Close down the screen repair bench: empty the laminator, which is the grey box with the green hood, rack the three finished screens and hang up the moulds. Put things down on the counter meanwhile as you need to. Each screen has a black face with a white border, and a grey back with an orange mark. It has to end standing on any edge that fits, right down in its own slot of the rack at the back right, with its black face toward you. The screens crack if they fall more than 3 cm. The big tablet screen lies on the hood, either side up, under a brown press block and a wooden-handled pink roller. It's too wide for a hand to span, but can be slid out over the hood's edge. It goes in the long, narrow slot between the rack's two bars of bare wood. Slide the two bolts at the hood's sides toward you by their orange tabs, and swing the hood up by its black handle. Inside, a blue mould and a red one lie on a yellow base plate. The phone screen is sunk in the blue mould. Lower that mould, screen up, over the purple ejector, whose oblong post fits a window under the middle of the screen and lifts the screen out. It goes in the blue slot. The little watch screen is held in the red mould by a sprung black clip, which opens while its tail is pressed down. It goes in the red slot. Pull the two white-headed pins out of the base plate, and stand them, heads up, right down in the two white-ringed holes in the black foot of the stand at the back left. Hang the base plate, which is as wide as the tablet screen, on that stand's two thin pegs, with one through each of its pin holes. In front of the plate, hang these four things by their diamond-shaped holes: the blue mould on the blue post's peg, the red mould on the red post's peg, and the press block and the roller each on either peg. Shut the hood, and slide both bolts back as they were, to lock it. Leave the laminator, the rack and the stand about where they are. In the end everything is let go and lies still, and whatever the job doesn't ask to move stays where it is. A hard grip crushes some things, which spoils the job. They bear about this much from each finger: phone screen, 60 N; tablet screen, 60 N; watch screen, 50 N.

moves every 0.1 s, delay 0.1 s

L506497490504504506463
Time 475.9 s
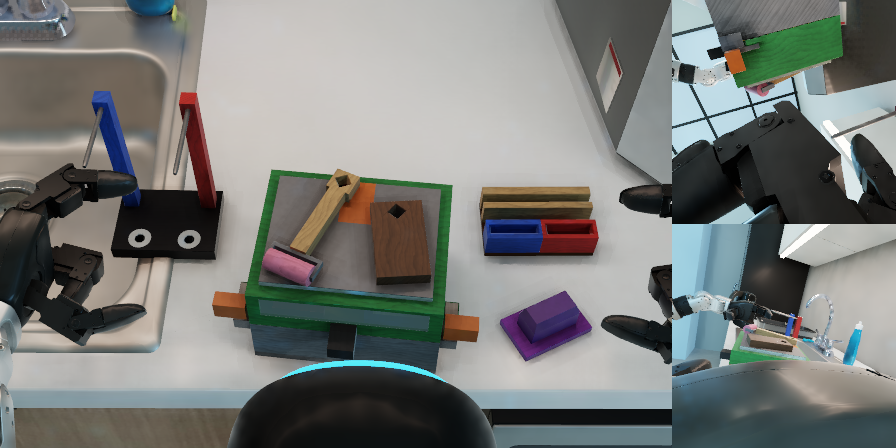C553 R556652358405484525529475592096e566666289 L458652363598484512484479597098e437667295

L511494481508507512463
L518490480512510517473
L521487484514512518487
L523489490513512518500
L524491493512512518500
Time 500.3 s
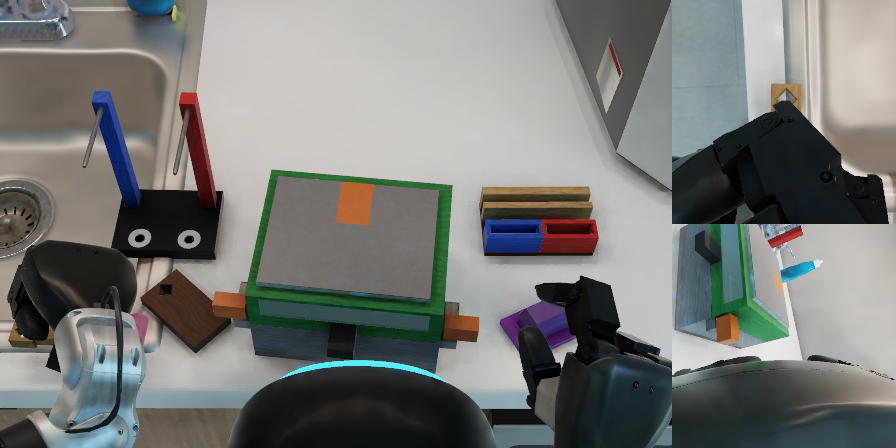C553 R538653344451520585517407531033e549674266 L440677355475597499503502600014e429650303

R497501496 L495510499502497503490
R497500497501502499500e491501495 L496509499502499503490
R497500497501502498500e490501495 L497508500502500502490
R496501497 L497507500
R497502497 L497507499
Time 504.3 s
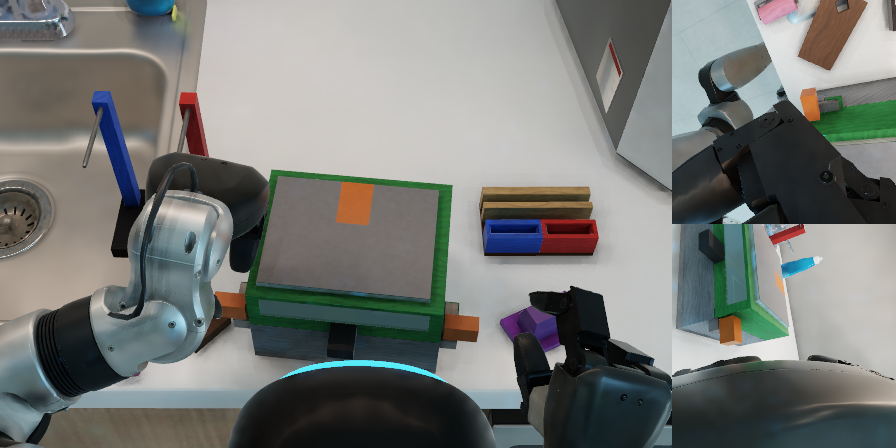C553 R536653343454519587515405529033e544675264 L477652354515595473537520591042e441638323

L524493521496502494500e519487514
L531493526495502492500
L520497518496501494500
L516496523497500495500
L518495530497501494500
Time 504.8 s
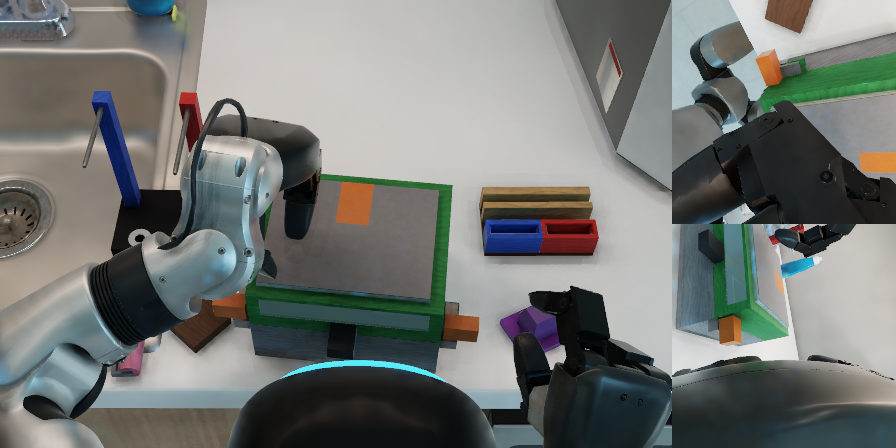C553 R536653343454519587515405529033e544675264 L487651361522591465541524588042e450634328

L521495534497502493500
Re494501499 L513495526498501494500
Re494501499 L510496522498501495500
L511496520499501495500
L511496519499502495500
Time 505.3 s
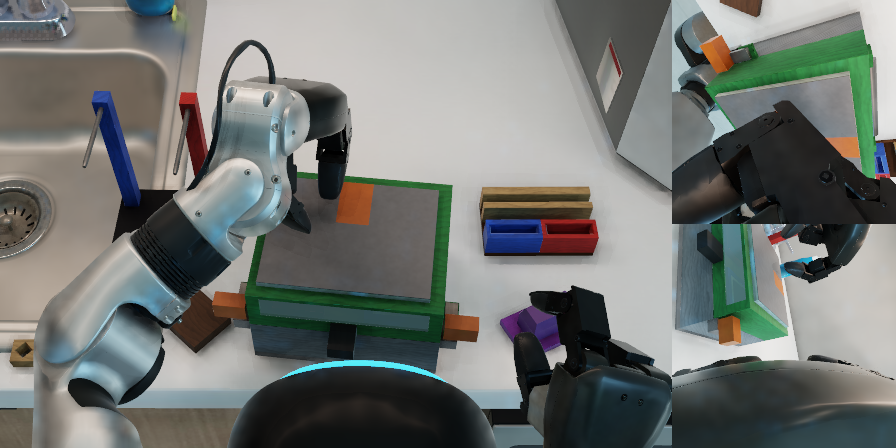C553 R537653343454519587515405528033e543675264 L494652372528587460543526586042e459633331

L509496516499501495500
L508496513500501496500
L507496510500501497500
L507495509501502498500
L507494508501502498500
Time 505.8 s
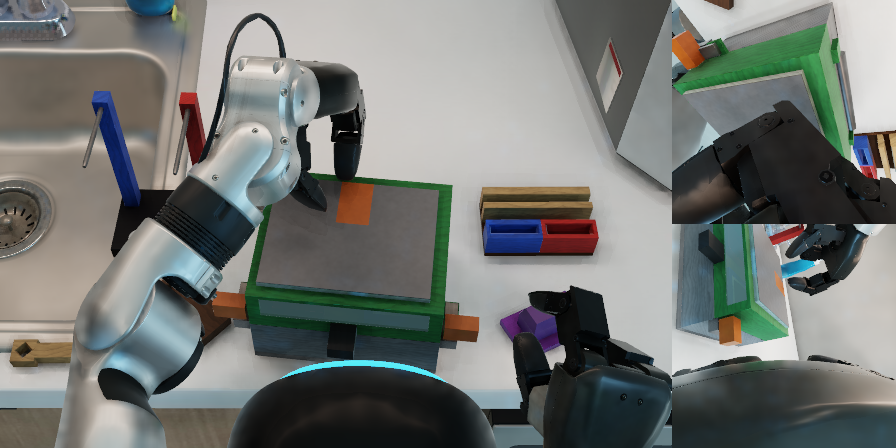C553 R536653343454519587515405529033e543675264 L497653378532584457545527585042e466631332

L507494508501502497500
L507495508500502497500
L506494505
L504494503
L504493501
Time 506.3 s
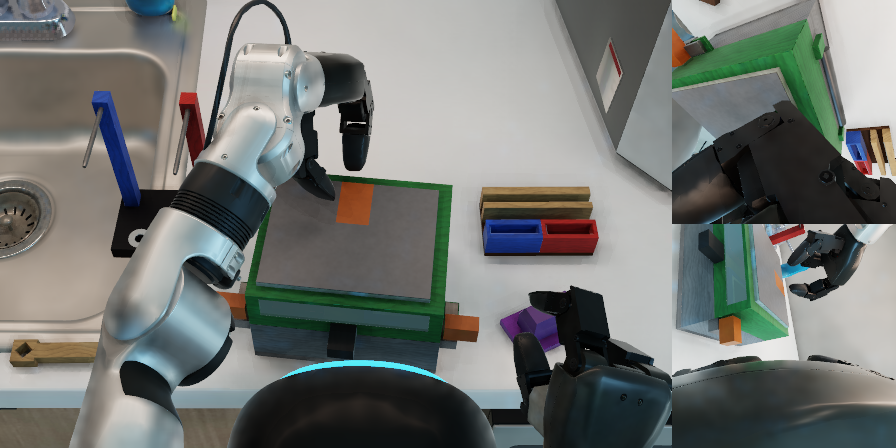C553 R536653343454519587515405529032e543675264 L499654381534582455546527584042e471629332

L504493501
L505492500503501500500
L505492500503501500500
L505494500
L502497501
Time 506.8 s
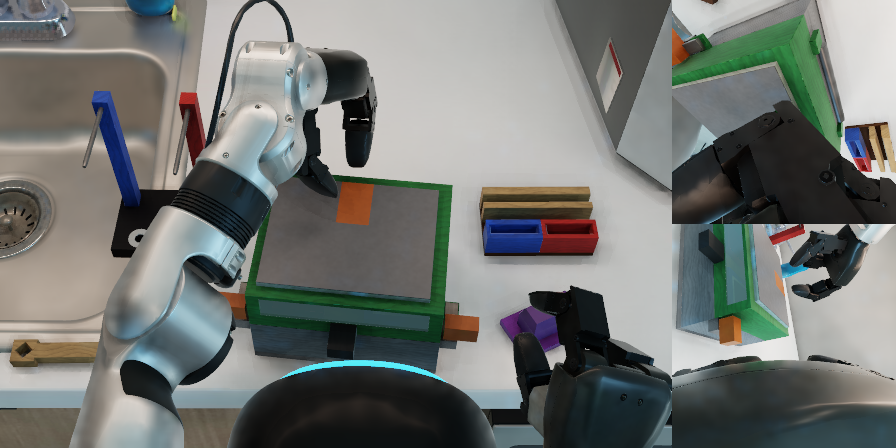C553 R536653343454519587515405529032e543675264 L500653381534583456547526584042e471628332

hold
hold
hold
hold
L500509499
L500518499500501500500
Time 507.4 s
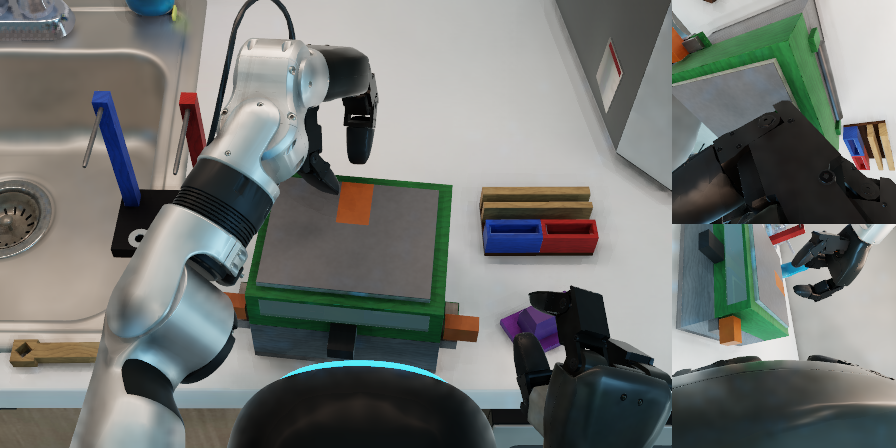C553 R536653343454519587515405529032e543675264 L500652381534583456547525585042e471628332

L500517499
L498511501
L498506498
L497505495
L497503489
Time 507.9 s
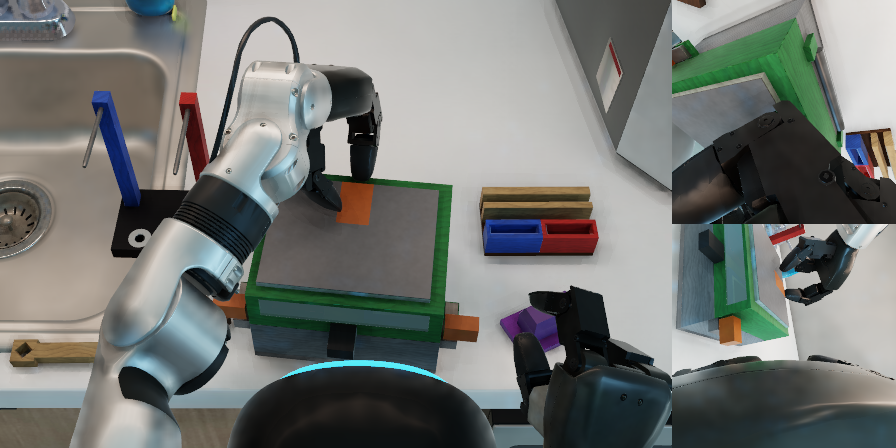C553 R536653343454519587515405529032e543675264 L500657380533583456548525584042e469632332

L497502485
L498502482
L498502482
L499502486
L499502489
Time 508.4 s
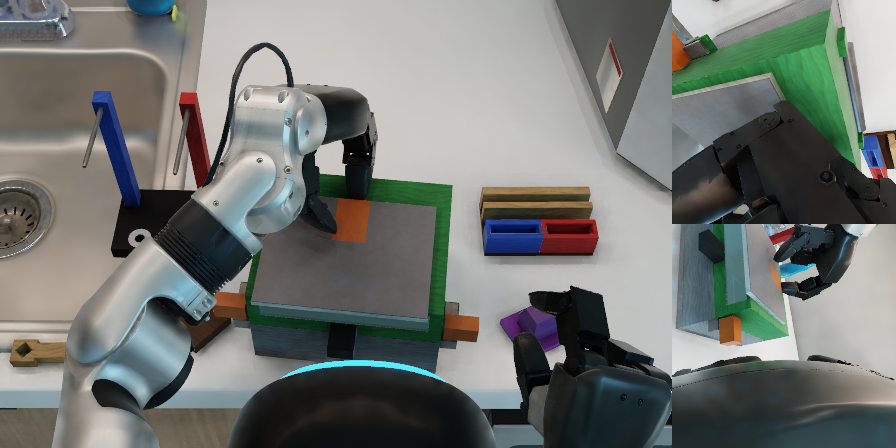C553 R536653343454519587515405529032e543675264 L499657374533584456548525584042e463636331

L498502491
L497502491
L497502491
L497502494
L497501495
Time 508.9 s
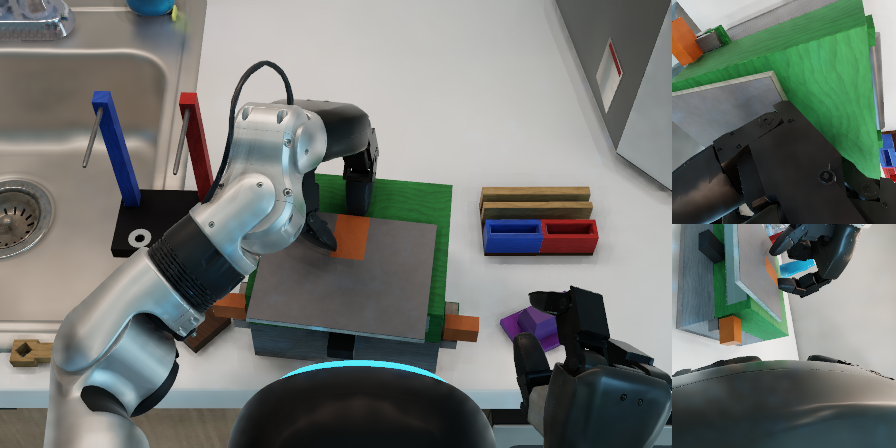C553 R536653343454519587515405529032e543675264 L499657370533584456549525584042e460638331

L496500495
L496500497
L497501499
L497501501
L497501501
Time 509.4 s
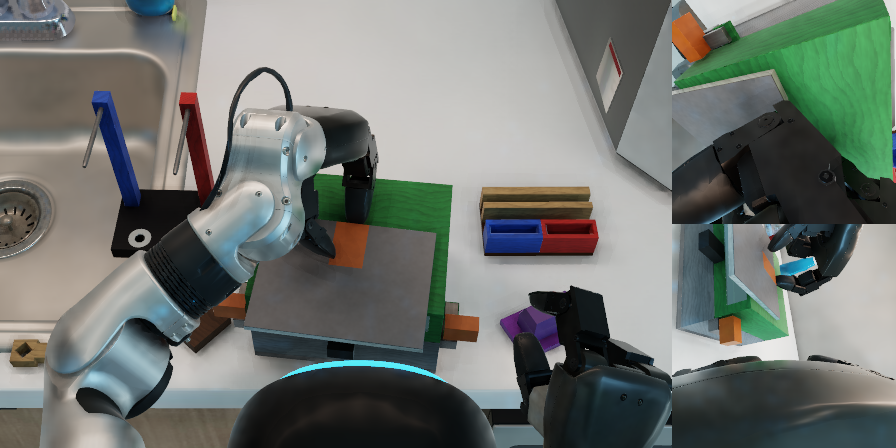C553 R536653343454519587515405529032e543675264 L499657368532584456549526583042e459638331

L497501501
L497501501
L498501501
L498501501
hold
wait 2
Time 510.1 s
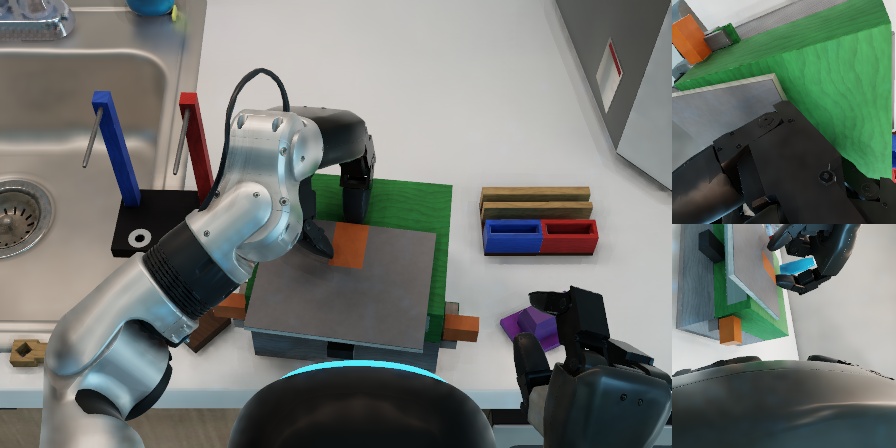C553 R536653343454519587515405529032e543675264 L499657368533583456548525584042e459638330

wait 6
R492506501506495499500 L499490503
R485511502512489498500 L499478505
R480514502514486500500 L489471500501500498500
R481513501513487501500 L480470493502501497500
R483511500511489502500 L478473489503502496500
R481511499512489501500 L480473485503503496500
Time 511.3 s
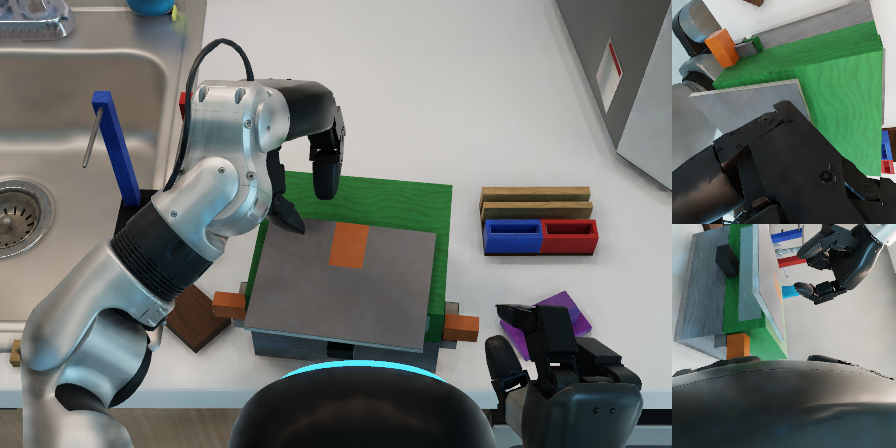C553 R531657344443507582508401514032e547675267 L492649369535584458545524586042e455634330

R478511497513489501500 L479473484503503495500
R479511497512490501500 L480474484504503495500
R479509496509492500500 L477482483503503495500
R481506496507493501500 L473488482503503494500
R482503496506494501500 L472492483503503494500
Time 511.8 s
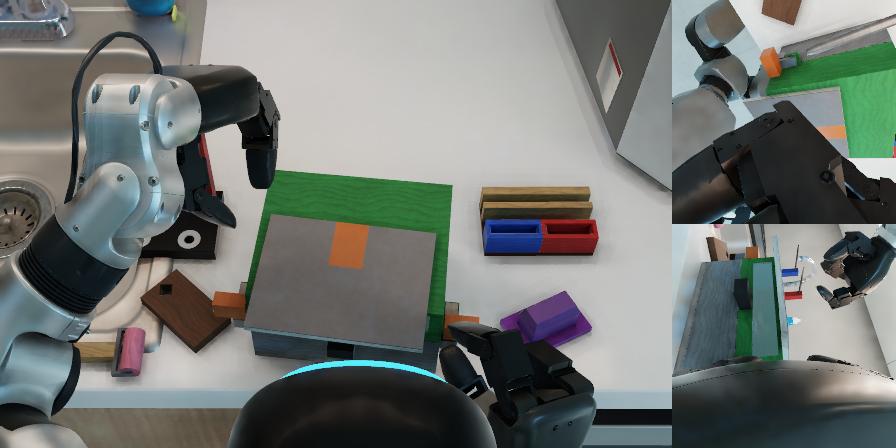C553 R522662343432494573508400498032e548676273 L479641364540583462545518587042e444633325

R482502496506494501500 L473494483504503493500
R482502495506494500500 L471496483504502493500
R483502496506494500500 L472496485505502493500
R489501497504496500500 L472499487505502493500
R494500499e491502500 L472503490505501493500
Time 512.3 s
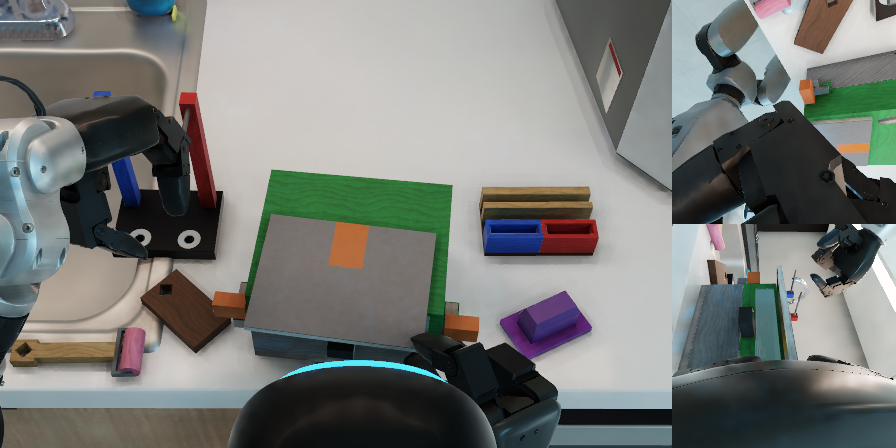C553 R515663342427487567508401491032e546677276 L463642358547581465544512589042e432637315

R498499500e491502497 L473505492505501493500
L483499495505501495500e491502483
L487500499504501495500e494501488
L489503501503501496500
L488506502502500495500
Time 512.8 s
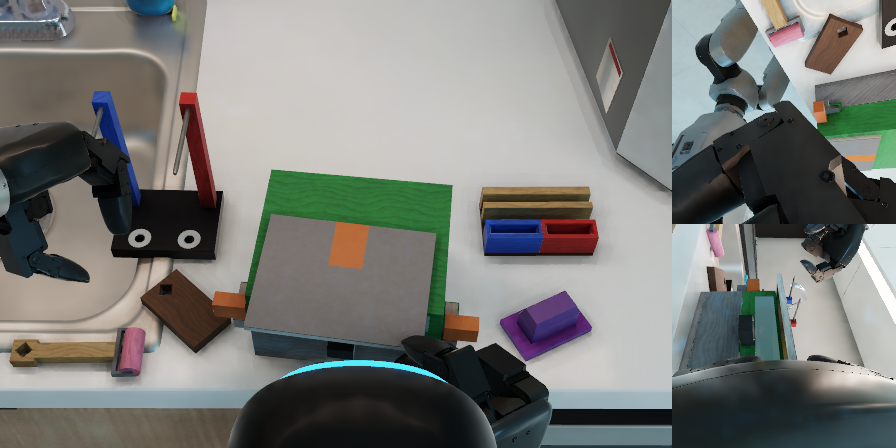C553 R514663342426486565509401490032e544677276 L452645356553579469543506590042e427640306

L490504501503500496500
L492502501503500497500
Re493501498 L494501501502501497500
Re492501497 L494500501502501497500
L494501501502501497500
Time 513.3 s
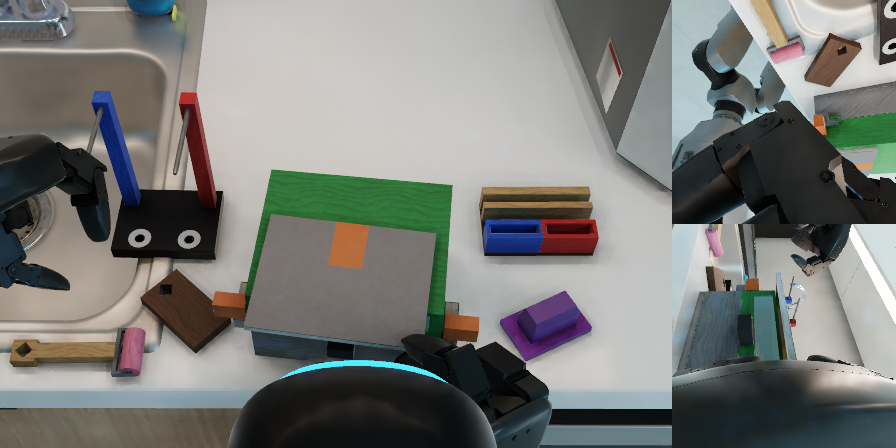C553 R514663342426486565509401489032e543677276 L448648357555578471542503591042e426642304

L495502500501501497500
L497501500501501497500
L500499500501501497500
L501498500502501497500
L502497500501501498500
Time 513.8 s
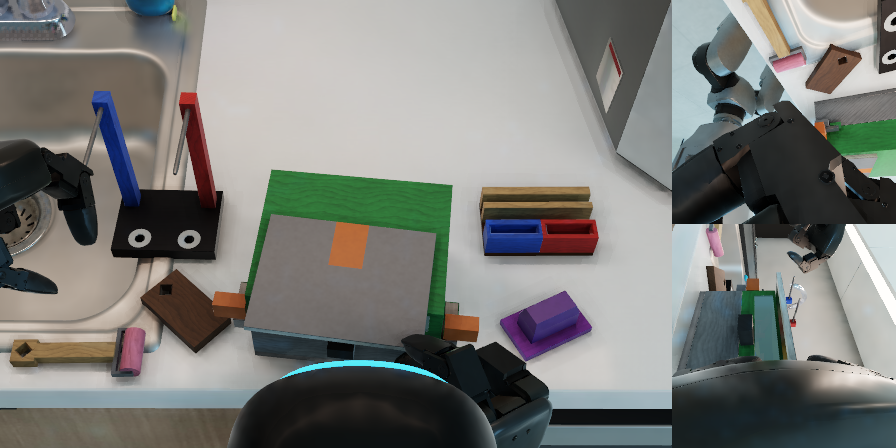C553 R514663342426486565509401489032e542677275 L445650357556578472542503591042e426643303

L503497500
L503497500
L503498500
L503498500
L502498500
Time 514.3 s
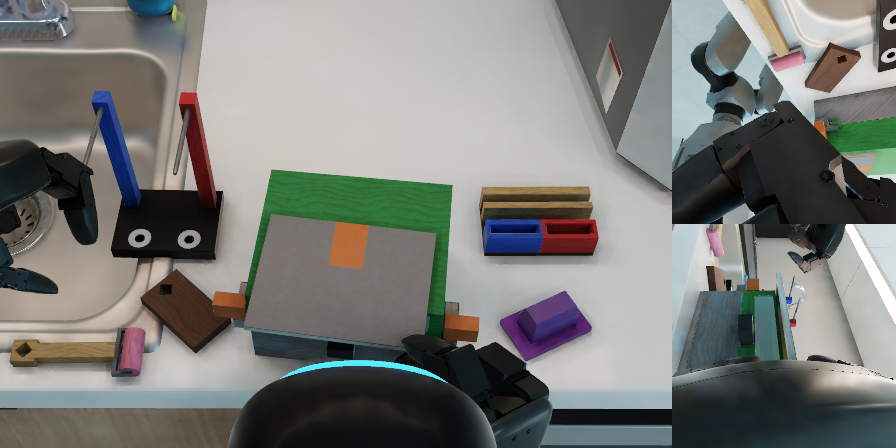C553 R514663342426486565509401489032e542678275 L445650357557577472542502591042e426643303

hold
hold
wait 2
R495499503
R492498506
R491498508
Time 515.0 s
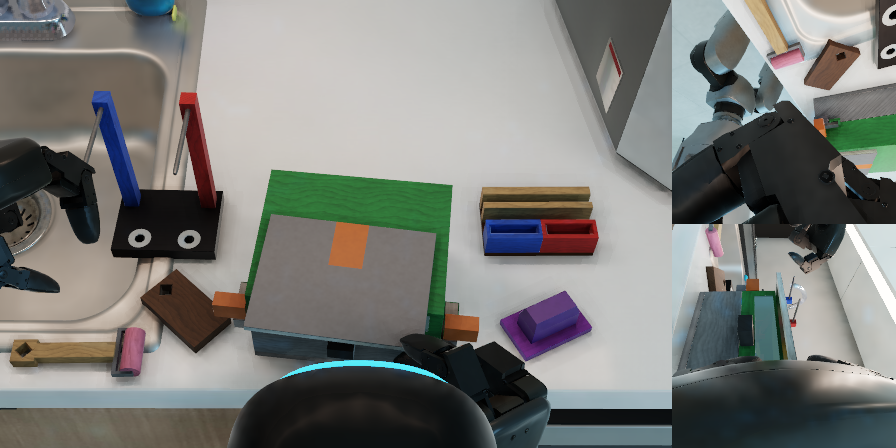C553 R513663342426486566509401490032e541678276 L446650357557577472542502591042e426643303

R491498507
R494499504e497500505 Le500500500
R494499503
R496499502e500500504 Le500500500
R495498503
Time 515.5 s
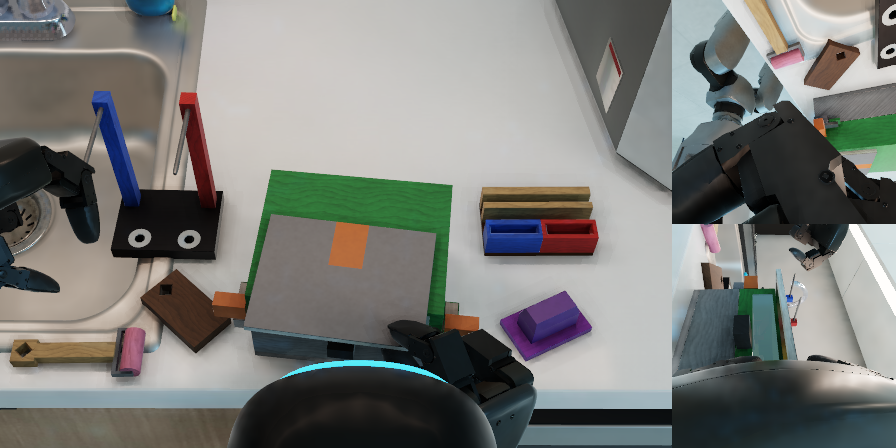C553 R511662345426487566509401490032e540678278 L446649357557577472542501591042e426643303

R494498504
R495498503e500500506 Le500500500
R495498503
R496498502
R498498502e500500504 Le500500500
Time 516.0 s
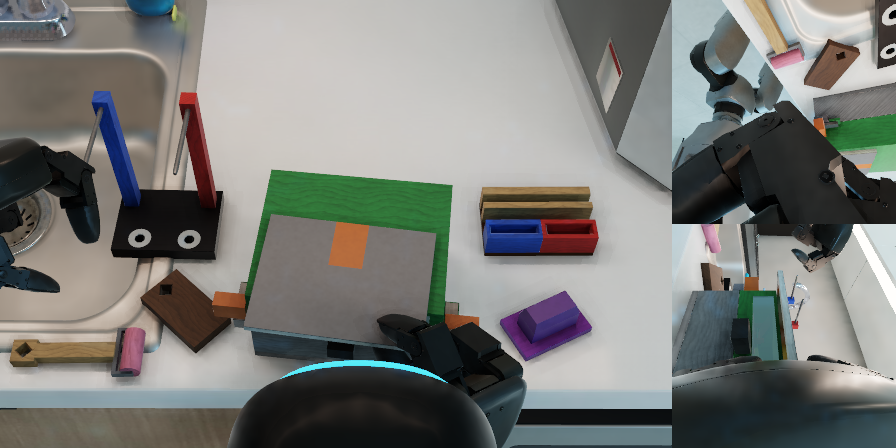C553 R509662346426488566507401489032e539678280 L446649357557577472542501591042e426643303

R498498502
R498498501
R499498501
R499498501501500502469
R500498501501500502469
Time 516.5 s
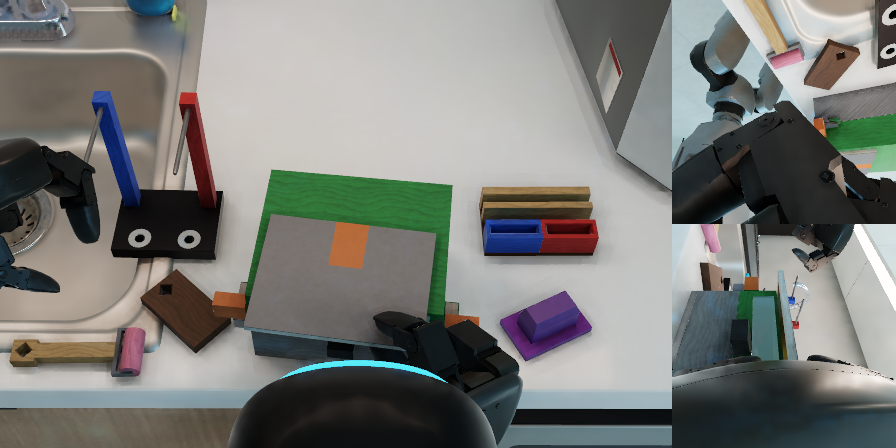C553 R509662347426488566507401490027e539678281 L446649357557577472542501591042e426643303

R500498500501500501481
hold
hold
hold
hold
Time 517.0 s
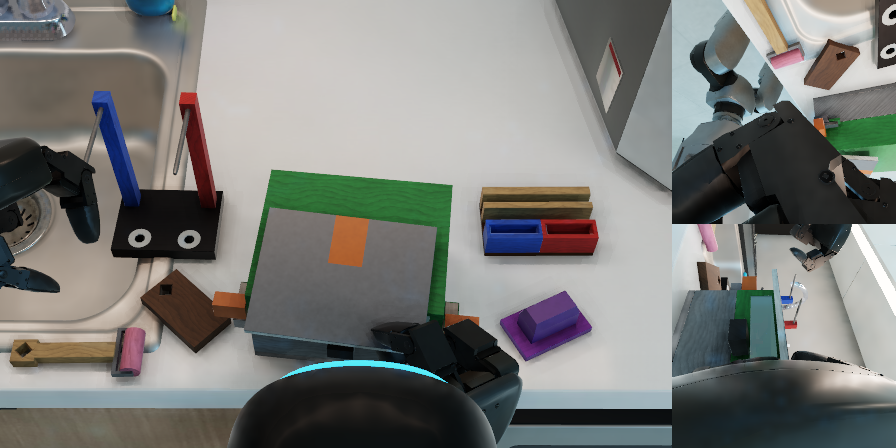C553 R509662347426487566508401489006e539678281 L446649357557577472542501591042e426643303

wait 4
R502490500
R504480500
R518476503494499501498
R530478506487497501498
R530483506488497502498
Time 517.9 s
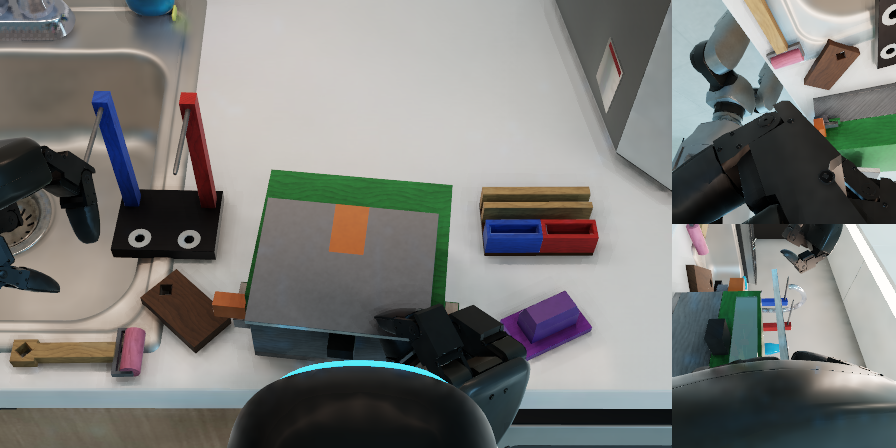C553 R511656347424491565508400494006e541678280 L446649357557577472542501591042e426643303

R530484511488496503498
R532488517486496503498
R531489518487497502498
R531488520487498503498
R532487524486497503498
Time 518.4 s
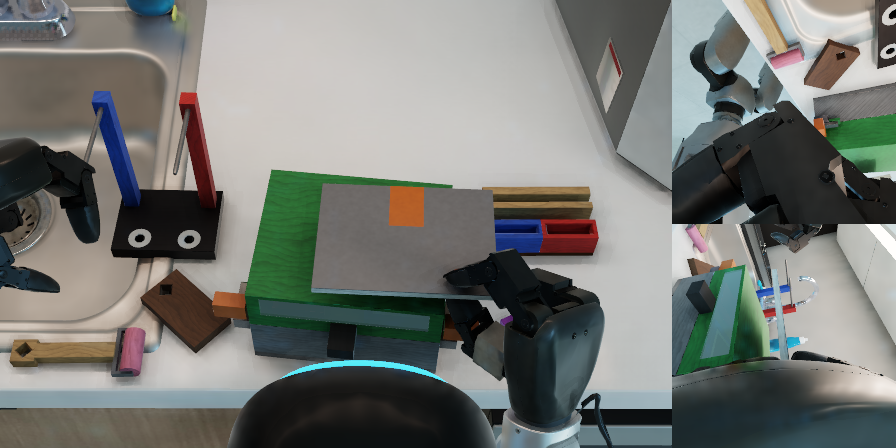C553 R523651352420502560510402516006e549676280 L446649357557577472542501591042e426643303

R532488524486497503498
R532488526485498503498
R533490528484498503498
R531492525486499502498
R531495526484500502498
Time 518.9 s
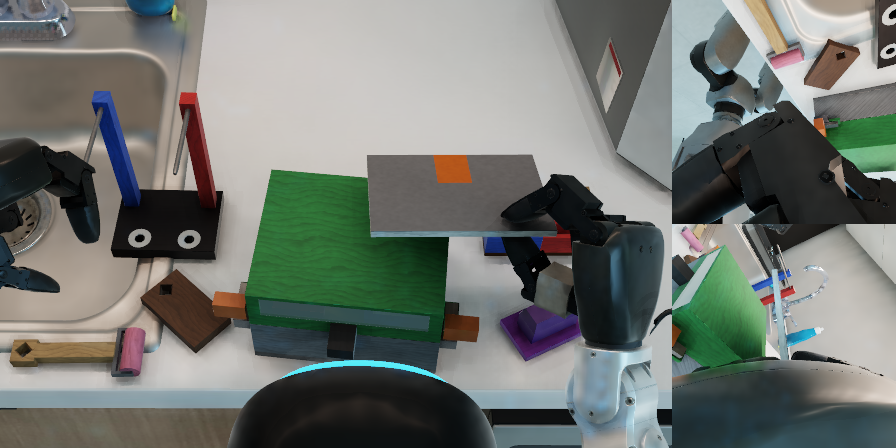C553 R535647363416512553511408538006e556673289 L446649357557577472542501591042e426643303

R532496530481500501498
R525496522486501501498
R525499521485501501498
R524501523483501500498
R528500528480501499498
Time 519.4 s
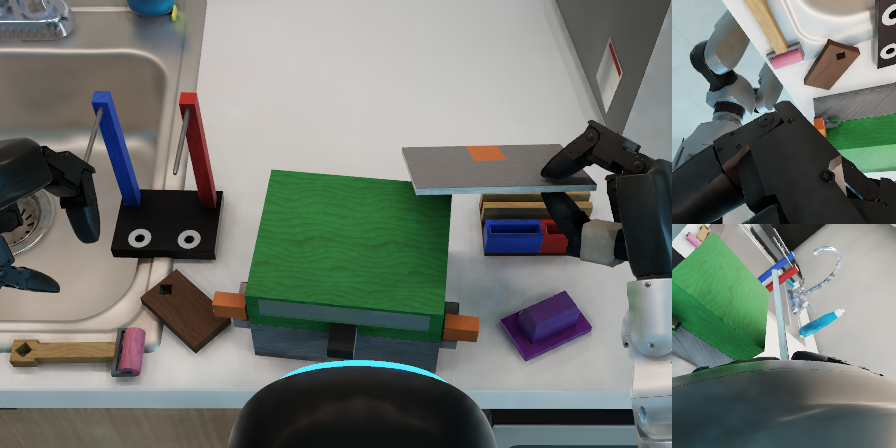C553 R543646372414524545509420560006e562666297 L446649357557577472542501591042e426643303

R527502527478502499498
R526503526478502499498
R522504524477502499498
R521503522477503499498
R519502520477504499498
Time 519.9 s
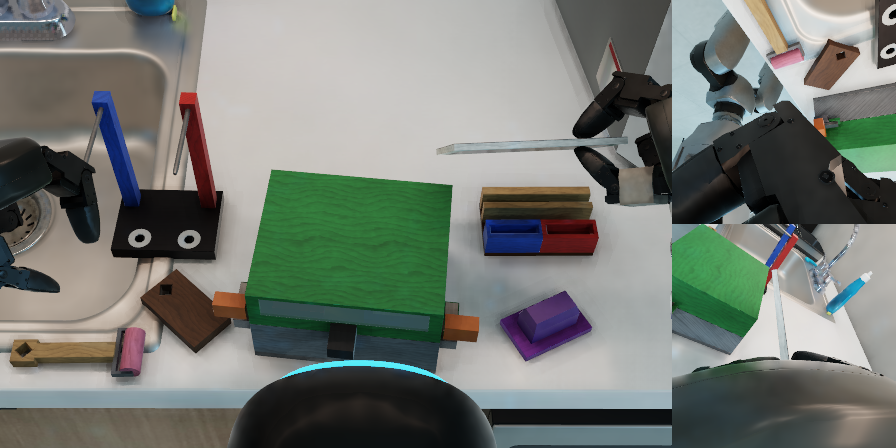C553 R552647383415540533506444583006e565655309 L446649357557577472542501591042e426643303

R518502517478505499498
R517502515478505498498
R516502512478506498498
R515501509478506497498
R512505505485505498498
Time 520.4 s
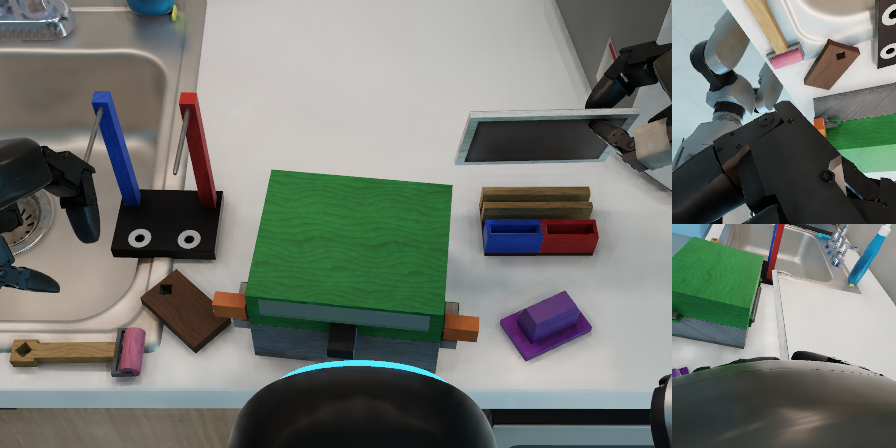C553 R556648389416550520508475596006e563642319 L446649357557577472542501591042e426643303

R509508502493504499498
R506508501
R503502502
R502500502
R503499502
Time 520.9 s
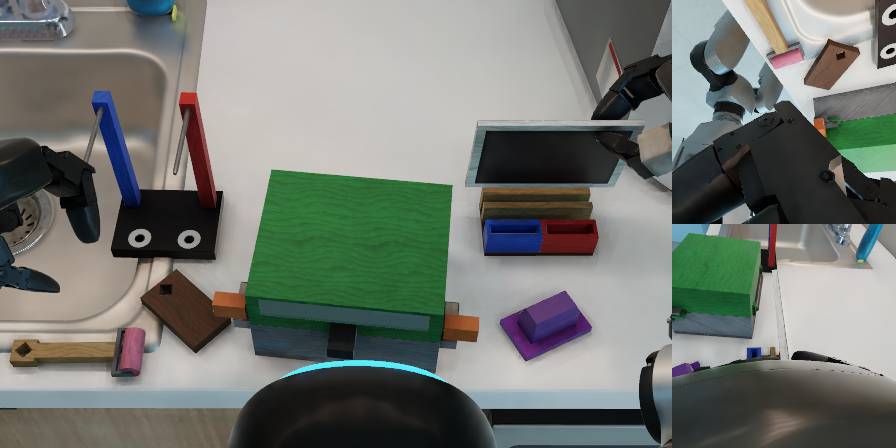C553 R557653389417553517511486598006e561638321 L446649357557577472542501591042e426643303

R503495502
R502492502
R502492502
R502491502
R503491502
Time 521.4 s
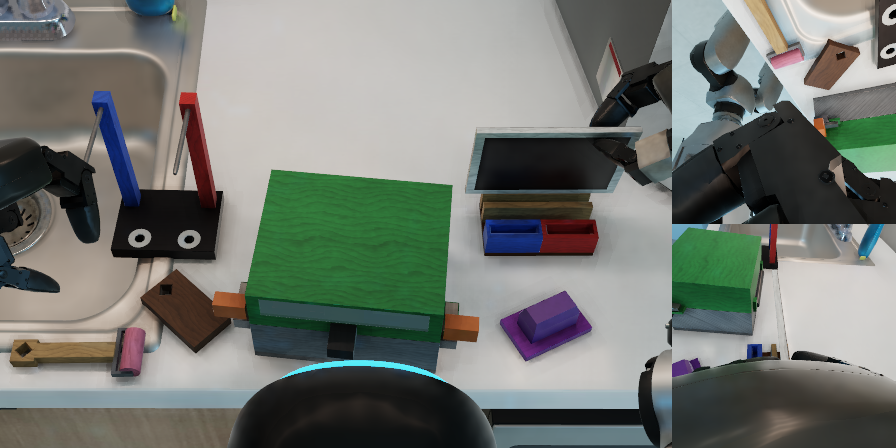C553 R557654389417554517511486598006e561639321 L446649357557577472542501591042e426643303

R503491502
R503493502
R502495502
R502497501
hold
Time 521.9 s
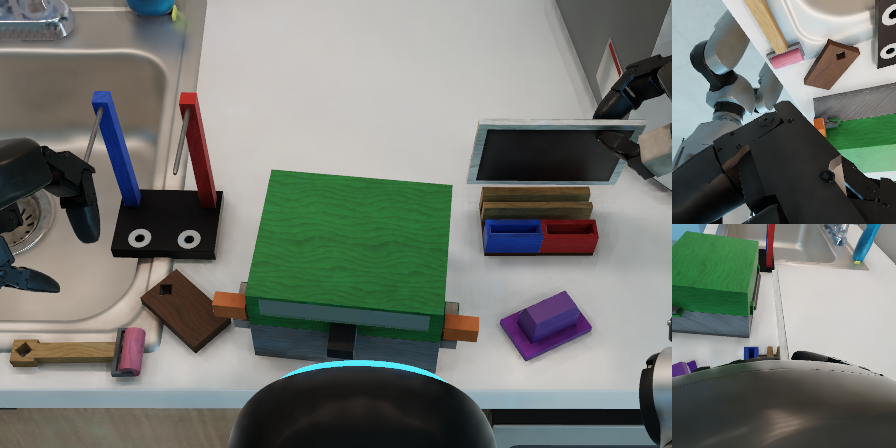C553 R558653390417553519512484598006e560638321 L446649357557577472542501591042e426643303

hold
hold
R501498499492499500498
R501497499484498500498
R501502498486499500498
R503514495490499500498
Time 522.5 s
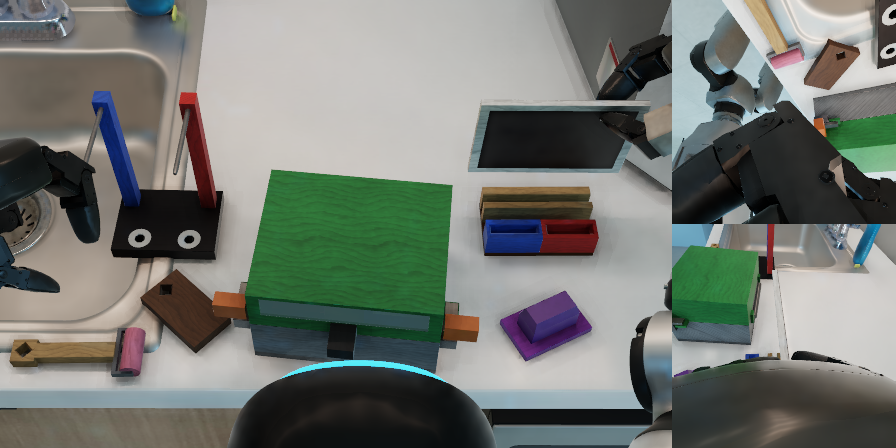C553 R558648391416553515511490599006e558631324 L446649357557577472542501591042e426643303

R504514496495500499498
R500506499
R499504499
R498502500
R499502500
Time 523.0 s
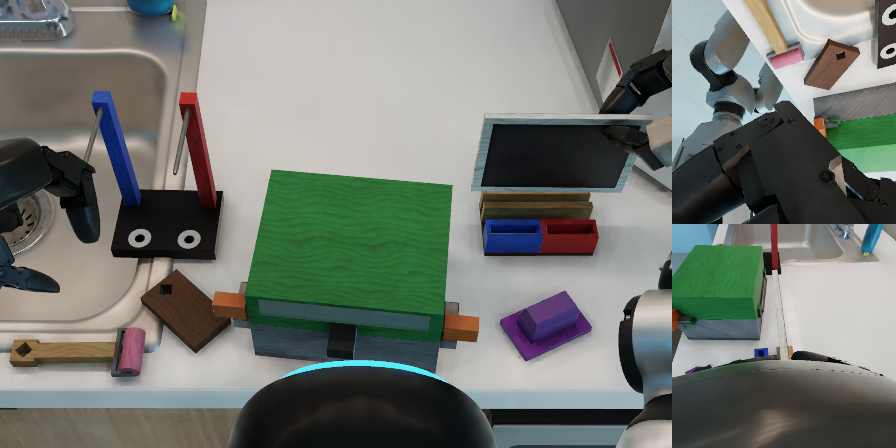C553 R559651389416553512511496599006e555627325 L446649357557577472542501591042e426643303

hold
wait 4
R500504501
R500506501
R500508502
R500508502
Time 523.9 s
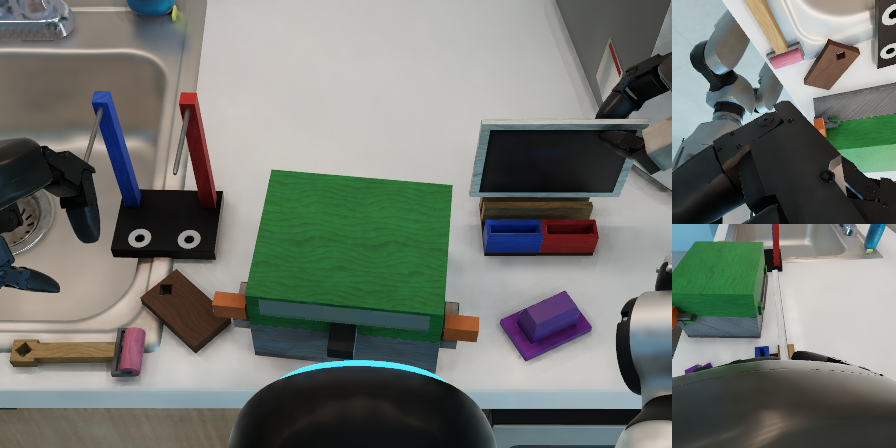C553 R558653389417554511511497599006e555628325 L446649357557577472542501591042e426643303

R500508501
R500505501
hold
hold
hold
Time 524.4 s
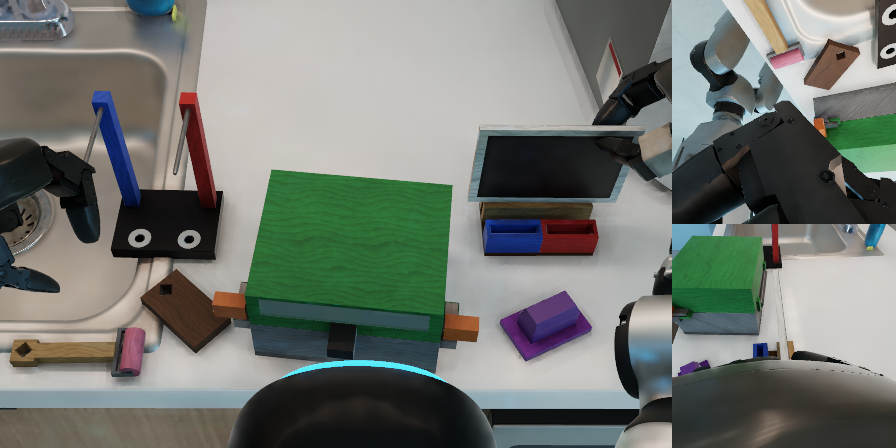C553 R558655390417554511511496599006e555629325 L446649357557577472542501591042e426643303

hold
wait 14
R500500500501500500498
R500501499502499499498
R499501498504499499498
R499500498504499499498
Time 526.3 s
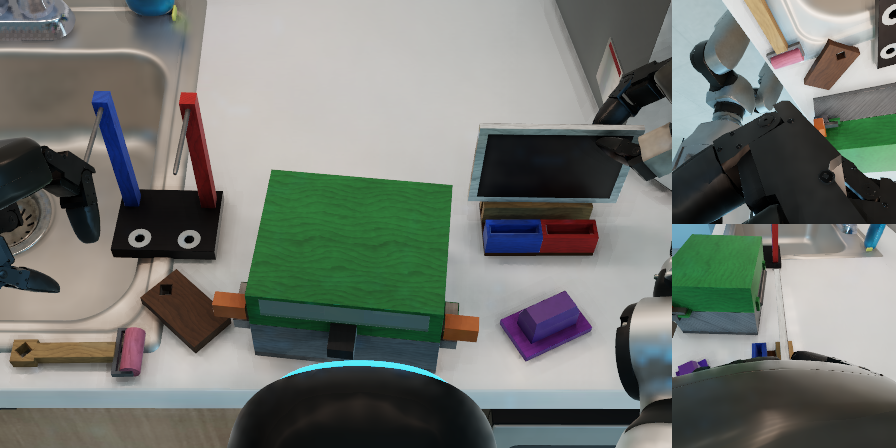C553 R558655390417554512510494599006e556630325 L446649357557577472542501591042e426643303

R497500499
R499503500
R500505500
R500508500
R499508499
